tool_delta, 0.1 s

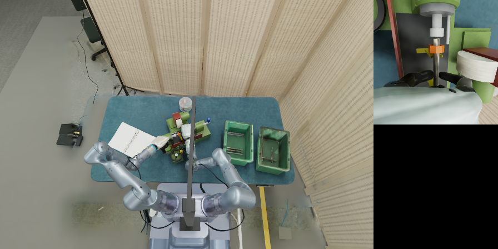R -36 1291 649, -13 94 31, -37 -33 87, 9, tips 1 107 99, -20 120 130, -26 79 87, -42 75 79, -59 69 78. L -128 1229 498, 51 84 -19, 47 -8 88, 45, tips 4 86 124, 21 126 146, 30 69 105, 44 68 91, 58 62 77. Camera 1407, -2 88 48, 100 2 0

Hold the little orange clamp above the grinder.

R496507481499500501491t500500500 L484522502492485494508t500500500i500499500m500500500l500500500
